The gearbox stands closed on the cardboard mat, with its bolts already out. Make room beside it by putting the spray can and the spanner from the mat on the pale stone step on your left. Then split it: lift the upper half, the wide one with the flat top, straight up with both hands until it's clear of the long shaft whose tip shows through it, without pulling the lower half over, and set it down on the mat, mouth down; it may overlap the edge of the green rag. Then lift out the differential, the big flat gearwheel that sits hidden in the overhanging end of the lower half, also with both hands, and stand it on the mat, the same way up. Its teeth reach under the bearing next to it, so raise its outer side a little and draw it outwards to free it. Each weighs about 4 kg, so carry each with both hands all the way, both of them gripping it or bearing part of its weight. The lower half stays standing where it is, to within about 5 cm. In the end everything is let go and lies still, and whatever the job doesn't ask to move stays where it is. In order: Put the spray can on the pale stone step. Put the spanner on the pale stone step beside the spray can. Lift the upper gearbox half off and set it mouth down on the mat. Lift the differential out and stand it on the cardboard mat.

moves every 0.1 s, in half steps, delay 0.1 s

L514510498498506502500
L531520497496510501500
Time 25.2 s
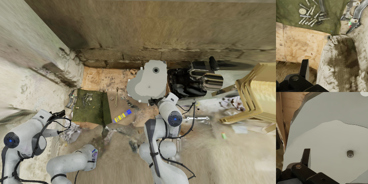C575 R535712298494587548401501485088e541670147 L357716273495589546401501488088e387670127

L572546494491524505500
L609564491486536508500
L640582488482546509500
L655588486480552509500
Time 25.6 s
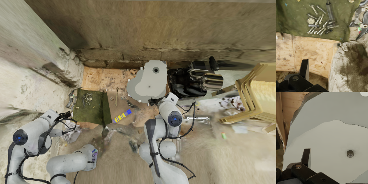C575 R535712298494587548401501485088e541670147 L369724273498591541400498501088e383669127

L657592485480554509500
L655594486480554511500
L652596490480554511500
L653598494478554510500
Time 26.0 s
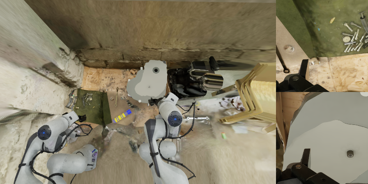C575 R535712298494587548401501485088e541670147 L393738269503595531404494528088e374665132

L653598494476554510500
L655600496476554510500
L657600497476554512500
L658598499474554512500
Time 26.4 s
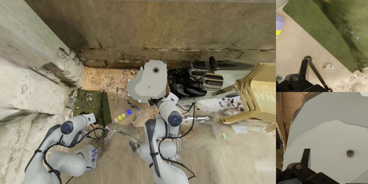C575 R535712298494587548401501485088e541670147 L414753267505598521416493553088e370654148

L660598499474554512500
L664600502472554509500
L654596502474550510500
L643590505476546508500
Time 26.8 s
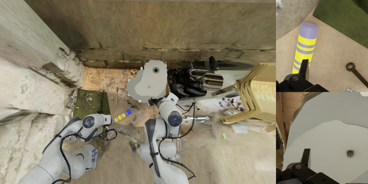C575 R535712298494587548401501485088e541670147 L436767264502600509433495574088e378645171

L611570505481534507500
L584550506485526504500
L549526509492516501500
L527508509496510499500
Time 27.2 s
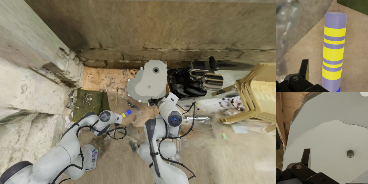C575 R535712298494587548401501485088e541670147 L450777264500600500445500583088e388642189

L513498506500506500500
L510494504
L508494503
L506494501
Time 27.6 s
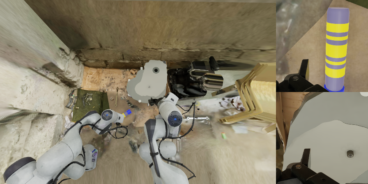C575 R535712298494587548401501485088e541670147 L451777265500600500446500584088e389642192

L506494501
L502496500
hold
hold
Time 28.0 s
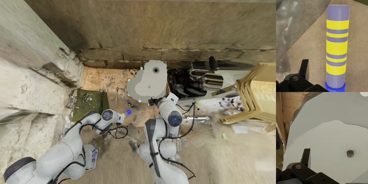C575 R535712298494587548401501485088e541670147 L452777265500600500447500585088e390642193

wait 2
L502510502
L507520505
L520550516
L532578524
L541602532
L545616534498494500500
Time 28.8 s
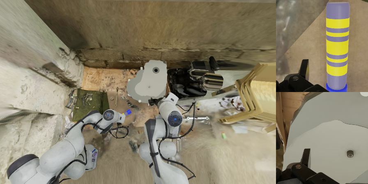C575 R535712298494587548401501485088e541670147 L454782267500600501449499586088e393644198

L538612529498492500500
L530602524498492500500
L517584519498492498500
L509568516500494498500
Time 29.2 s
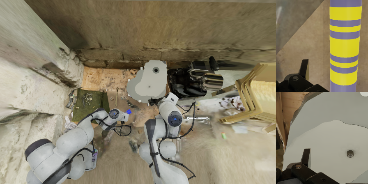C575 R535712298494587548401501485088e541670147 L459797268499600499449501586088e401648212

L501548516502494498500
L500534514502494498500
L500520512502492498500
L500512510502494498500
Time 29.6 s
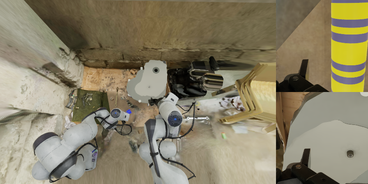C575 R535712298494587548401501485088e541670147 L459803269500600498449501586088e404651217

L498508510504494499500
L498508510504494499500
L499508508502494498500
L499510508502494498500
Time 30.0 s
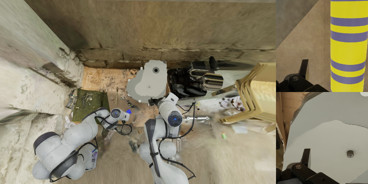C575 R535712298494587548401501485088e541670147 L459803270500600499448501585088e404651218

L497510506502494500460
L498508502502496500460
L500506500500498500460
L502502498500500500460
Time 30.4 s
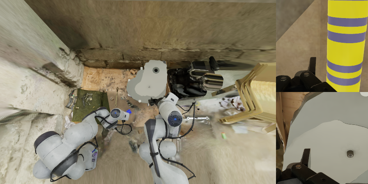C575 R535712298494587548401501485088e541670147 L459804271500600500446500584057e405652219

L502498498500500500460
L502498498500500500460
L500496500500500500460
L500496500500500500460
